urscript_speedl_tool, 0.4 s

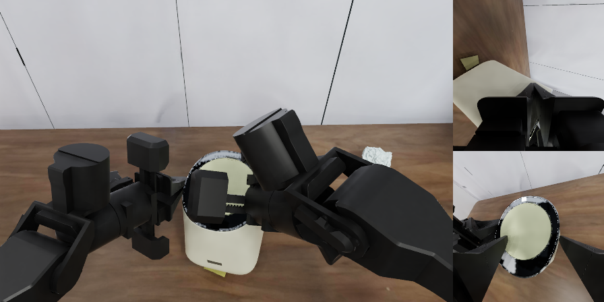R 20 388 308, -35 68 65, 93 33 16, 86. L -71 408 354, 58 35 74, 6 -92 39, 0. Camera 599, 0 69 72, 100 0 0

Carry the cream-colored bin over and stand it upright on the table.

speedl(in_tool([-0.070, -0.027, -0.056, -0.03, -0.03, -0.02]), a=5) # right
rq_move(1) # right
speedl(in_tool([-0.032, -0.028, -0.059, 0.02, -0.05, 0.04]), a=5) # left
rq_move(255) # left
